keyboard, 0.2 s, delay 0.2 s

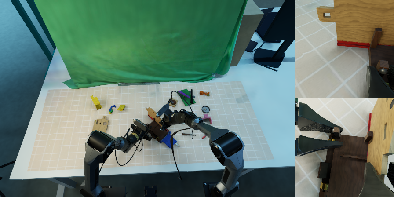R 68 955 483, -44 84 32, 62 3 79, 24. L -18 1000 470, 53 48 70, 79 1 -61, 19. Camera 1027, -2 83 56, 100 2 0

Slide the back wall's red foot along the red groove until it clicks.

L> x1
